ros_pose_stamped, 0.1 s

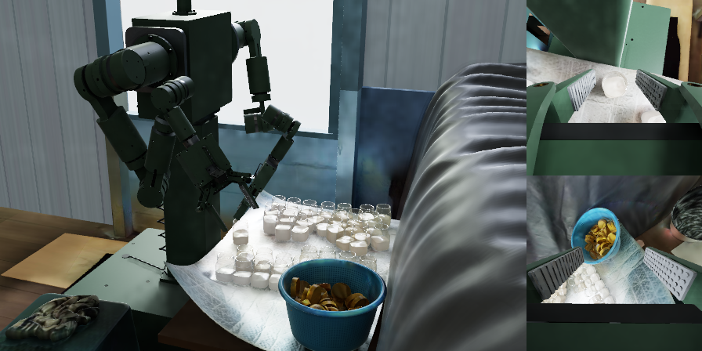R 346 -419 323, 56 2 -83, -51 -78 -36, 85. L 136 73 113, -51 -10 -86, -21 98 0, 63. Camera 860 -1675 931, -32 88 -34, 94 34 0
right_pose: {position: {x: 0.3459, y: -0.4193, z: 0.3231}, orientation: {x: -0.902, y: 0.315, z: -0.274, w: 0.104}}
right_gripper: {position: 0.0852}
left_pose: {position: {x: 0.1363, y: 0.0729, z: 0.1130}, orientation: {x: 0.102, y: -0.958, z: 0.026, w: 0.268}}
left_gripper: {position: 0.0629}

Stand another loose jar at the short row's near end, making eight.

left_pose: {position: {x: 0.1364, y: 0.0729, z: 0.1069}, orientation: {x: 0.102, y: -0.958, z: 0.026, w: 0.268}}
left_gripper: {position: 0.0643}
